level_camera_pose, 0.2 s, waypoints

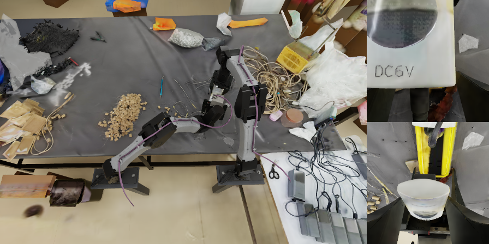R 183 775 584, -3 99 10, 93 7 -35, 54. L 178 875 544, 31 34 89, 94 1 -34, 80. Camera 897, -1 89 46, 100 1 0
R546694396497599510593507465054 L545719386531534589594501466080

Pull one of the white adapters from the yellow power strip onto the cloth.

R546699396500600506593502464013 L543708382531535588594502466080
